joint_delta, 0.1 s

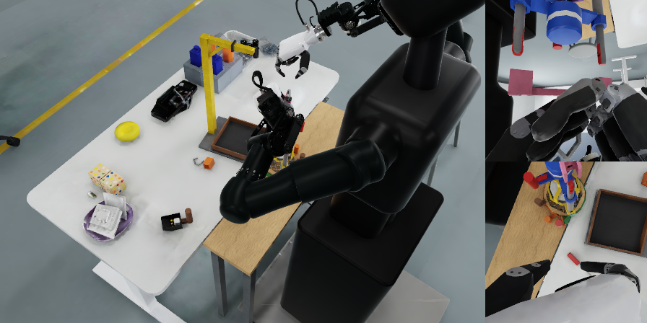R joints 125 -36 -50 105 -51 -7 -6, 398 -121 286, -17 27 -95, 88 48 -2, 33, tips -15 117 192, -16 176 201, -26 128 150, -48 134 143, -69 139 137. L joints -55 38 -33 -123 63 -9 44, 315 3 307, -32 -80 -51, 92 -38 2, 19, tips 57 135 191, 60 177 200, 60 135 146, 80 139 136, 101 145 128. Camera -145 775 1143, 40 -48 -78, -77 -64 0

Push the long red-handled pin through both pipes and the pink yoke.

R471508492485468478521498t500500500i500499500 L500500500500500500500481t500500500i500500500
